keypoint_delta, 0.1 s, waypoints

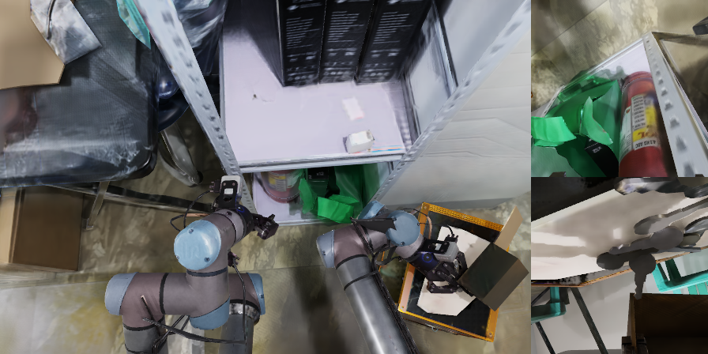R 436 1062 19, 78 20 -59, 63 -25 74, 4. L -86 945 207, 25 88 41, -86 1 52, 87. Camera 1555, -6 96 29, 100 6 0

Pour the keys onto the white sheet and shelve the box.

R500497500504491502498494495
